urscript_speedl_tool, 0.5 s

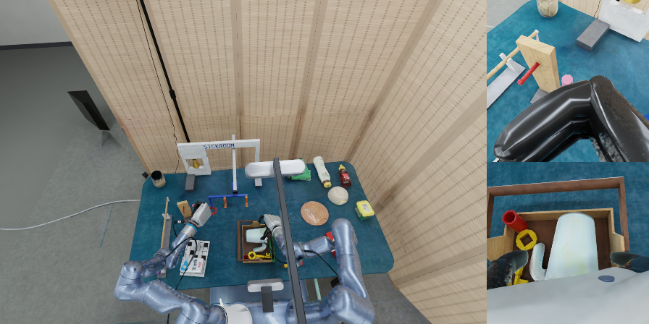R 55 1137 445, -63 77 -13, -5 13 99, 86, tips -10 76 134, -22 148 146, -25 79 89, -39 79 74, -58 82 68. L -275 1087 546, -45 70 56, 78 0 62, 25, tips 3 96 120, 24 117 143, 24 77 86, 39 75 74, 56 75 66. Camera 1249, -2 79 62, 100 3 0

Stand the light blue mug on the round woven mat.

speedl(in_tool([-0.048, 0.005, -0.001, -0.02, 0.01, 0.09]), a=5) # right
rq_move(21) # right
set_thumb([0.000, 0.000, 0.000]) # right
set_index([0.000, 0.000, 0.000]) # right
set_middle([0.000, 0.000, 0.000]) # right
set_ring([0.000, 0.000, 0.000]) # right
set_little([0.000, 0.000, 0.000]) # right
speedl(in_tool([0.000, 0.000, 0.000, 0.00, 0.00, 0.00]), a=5) # left
rq_move(173) # left
set_thumb([0.000, 0.000, 0.000]) # left
set_index([0.000, 0.000, 0.000]) # left
set_middle([0.000, 0.000, 0.000]) # left
set_ring([0.000, 0.000, 0.000]) # left
set_little([0.000, 0.000, 0.000]) # left
